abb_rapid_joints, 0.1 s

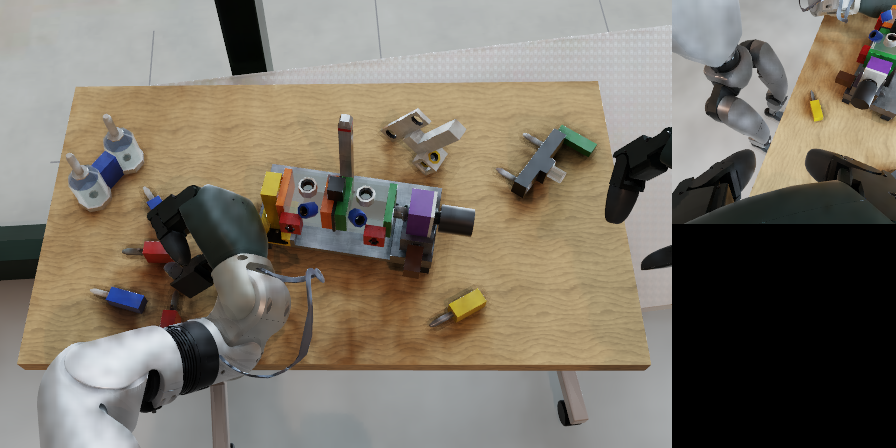R joints -32 -66 -1 0 -2 15 62, 278 -220 248, -34 59 -74, 92 36 -13, 39, tips -27 53 125, -25 99 122, -53 37 50. L joints -56 31 -95 23 93 71 -64, 335 192 105, 4 72 -70, 100 -4 2, 32, tips 19 60 120, 21 99 117, 49 35 46. Camera 1 3 803, 46 3 -89, 1 -100 -3
T_ROB_R: MoveAbsJ [-31.5,-66.4,-0.9,-0.3,-1.8,15.4,62.1], vmax, fine, tool0;
T_ROB_R: g_MoveTo 39.2;
T_ROB_R: Set_thumb [-27.5,53.0,124.9];
T_ROB_R: Set_index [-25.4,98.8,121.9];
T_ROB_R: Set_middle [-52.5,37.0,50.3];
T_ROB_L: MoveAbsJ [-55.7,30.9,-94.6,23.0,92.9,70.8,-63.7], vmax, fine, tool0;
T_ROB_L: g_MoveTo 31.7;
T_ROB_L: Set_thumb [19.1,60.3,119.7];
T_ROB_L: Set_index [21.1,99.1,116.9];
T_ROB_L: Set_middle [49.1,34.7,46.5];

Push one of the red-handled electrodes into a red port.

T_ROB_R: g_MoveTo 45.2;
T_ROB_R: Set_thumb [-27.3,53.8,124.8];
T_ROB_R: Set_index [-25.3,98.1,121.8];
T_ROB_R: Set_middle [-52.5,37.0,50.2];
T_ROB_L: MoveAbsJ [-54.5,30.9,-93.9,24.1,91.2,71.2,-61.3], vmax, fine, tool0;
T_ROB_L: g_MoveTo 36.9;
T_ROB_L: Set_thumb [18.9,61.1,119.5];
T_ROB_L: Set_index [21.0,98.7,116.8];
